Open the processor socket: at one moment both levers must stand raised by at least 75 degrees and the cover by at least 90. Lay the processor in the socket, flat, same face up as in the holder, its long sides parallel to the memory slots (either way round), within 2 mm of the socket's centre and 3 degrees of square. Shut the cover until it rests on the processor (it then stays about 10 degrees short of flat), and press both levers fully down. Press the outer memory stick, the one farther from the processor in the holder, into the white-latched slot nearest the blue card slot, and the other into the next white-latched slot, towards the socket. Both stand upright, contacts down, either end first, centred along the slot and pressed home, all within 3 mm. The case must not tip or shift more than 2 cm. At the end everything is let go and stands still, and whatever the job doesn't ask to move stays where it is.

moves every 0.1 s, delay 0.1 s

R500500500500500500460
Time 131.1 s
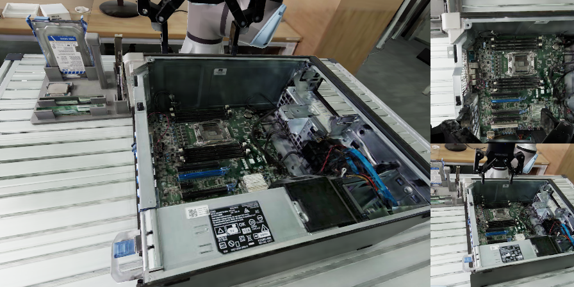C547 R498539327503600503598496520088

R500500500500500500460
R500500500500500500460
R500500500500500500465
R500500500500500500481
R500500500500500500489
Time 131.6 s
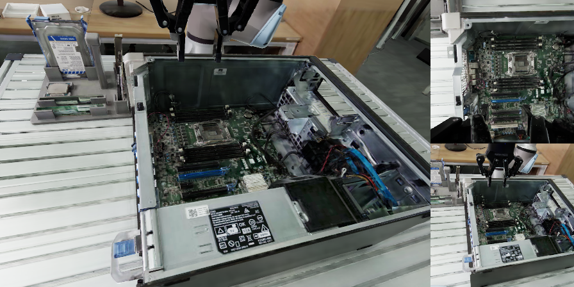C547 R498539327503600503598496520039

hold
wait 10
R505514504502499502500
R517548515506498508500
R531589535511496516500
R539613557512494524500
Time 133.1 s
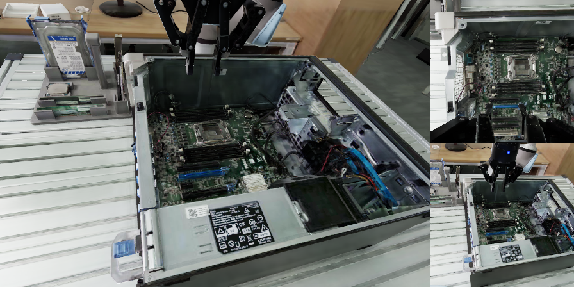C547 R501550330497600507598501521034

R534610572509492527500
R523587573505492525500
R511553554501494518500
R504522527500497509500
R501505507
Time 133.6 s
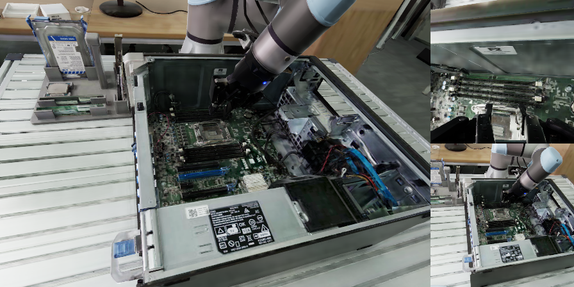C547 R513588357462591515589532532034

hold
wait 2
R500506500
R499512500
R499511500
R499507500
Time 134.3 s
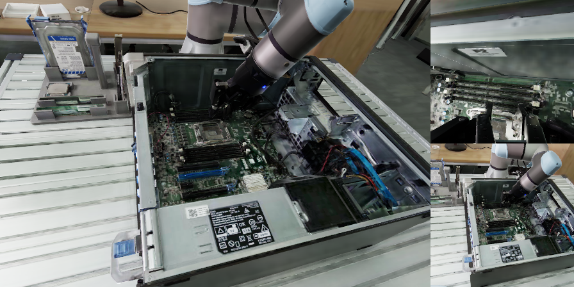C547 R513591358461591515589533533034

R499504500
R498504500
R497502500
R496501500
R496500500
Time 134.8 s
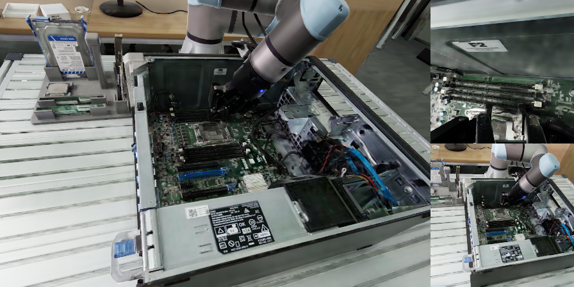C547 R512593357461591515589533533034

R497499501
R498496500
R497492500
R497489500
R495486499
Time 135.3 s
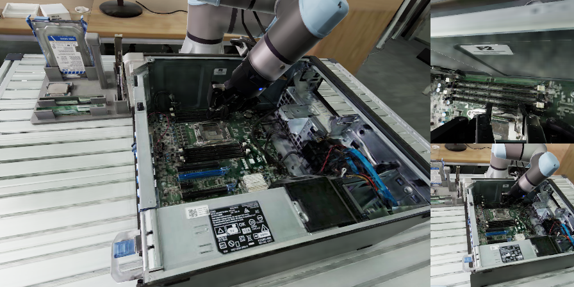C547 R512591357461591515589532533034

R494485498
R491483497
R490482497
R486482496
R484483496
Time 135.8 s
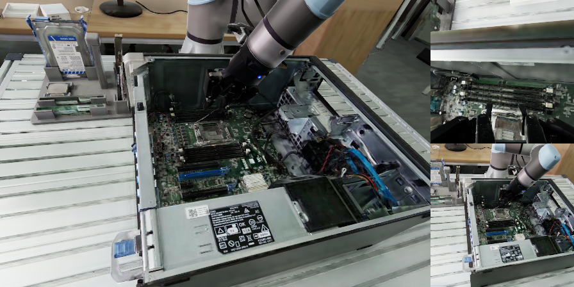C547 R508584357461591515589533533034

R483487495
R485490496
R485492496
R485493496
R484494496
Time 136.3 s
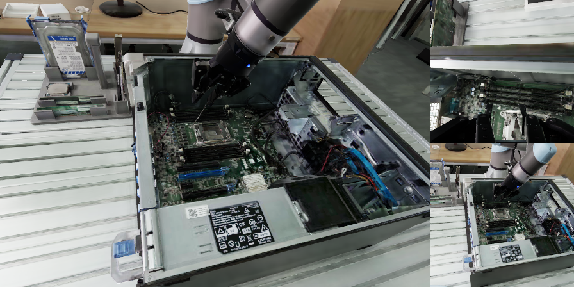C547 R501579355461591515589533533034

R485496496
R484497495
R484498495
R488499496
R490500497
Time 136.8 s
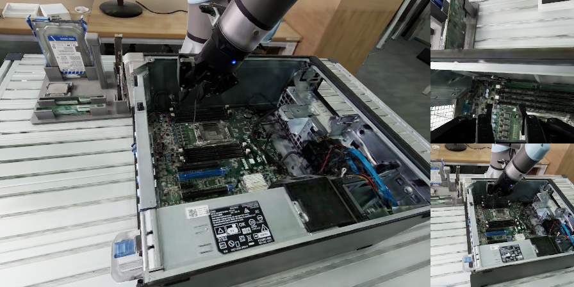C547 R494578353461591515589533533034

R489501497
R493495496499503500500
R500489497498506499500
R505486493496513497500
R504489491494518496500
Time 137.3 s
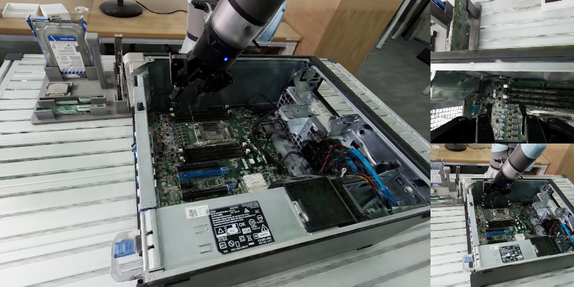C547 R492576351463591515590532528034

R503491488493522495500
R504492489492522496500
R504491488492521495500
R504492489492521496500
R504491489493521495500
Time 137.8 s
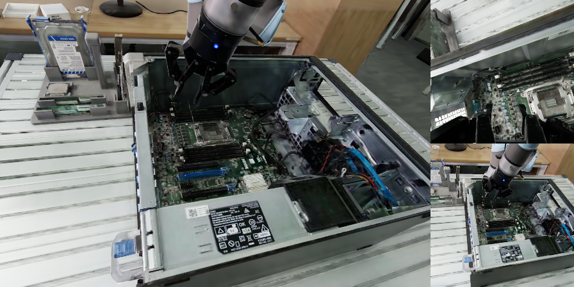C547 R494572346474595515596527494034

R504491489493521495500
R504491488493521495500
R504491488493522495500
R503494493495514497500
R501497497498506499500
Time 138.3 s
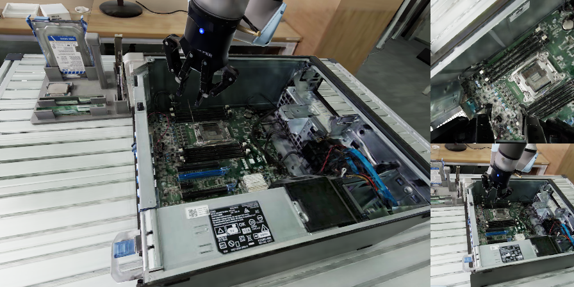C547 R496568341486598511590517460034

hold
hold
R500502499499502500500
R501508496497507499500
R503517491493515498500
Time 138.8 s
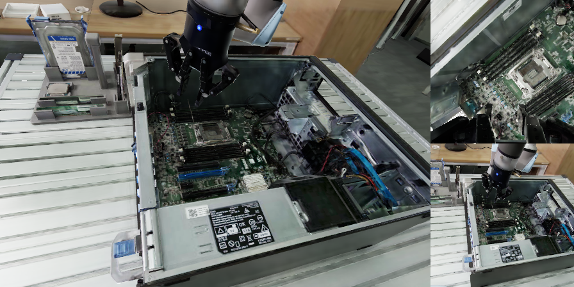C547 R496568341487599510588516456034

R505525488491523496500
R507530485489528495500
R508531485489532493500
R509531485488533493500
R508528487489533492500
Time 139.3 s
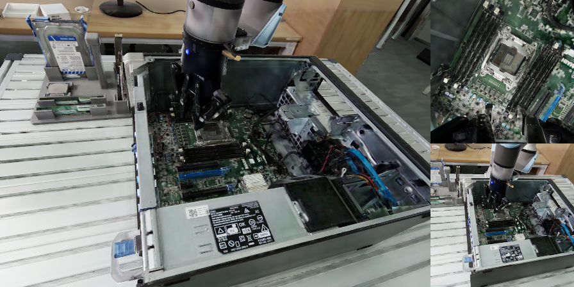C547 R499579334496600498565501424034

R508525489490530492500
R507520491492526492500
R506515494494520493500
R504510497496513495500
R502505499498506498500
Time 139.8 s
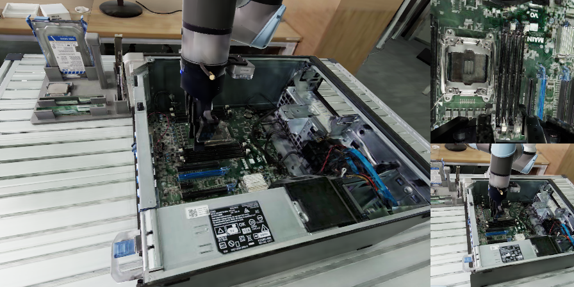C547 R502589330504599484528484405034

R501502500
hold
hold
hold
R500504500
R500508500
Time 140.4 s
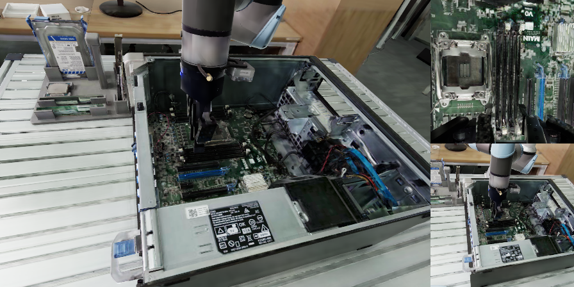C547 R502590329504598483525482405034

R500511501
R500511501
R500509500
R500507500
R500504499
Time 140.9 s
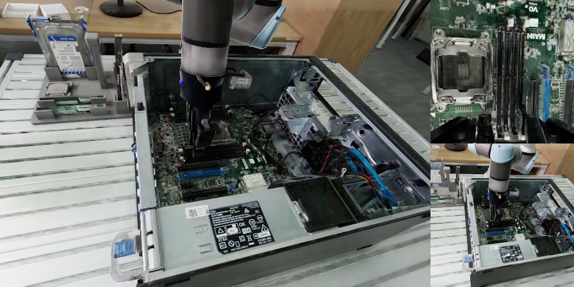C547 R502594329504598483525482405034

R501502499
R501500498
R500499497
R500500498
R500500498
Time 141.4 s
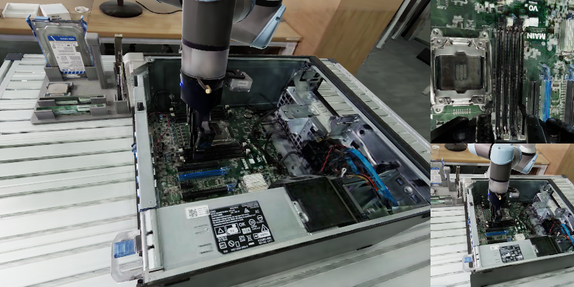C547 R502594329504598483525482405034

R500499498
R500498498
R500495498
R500493498
R501488498
R502485498
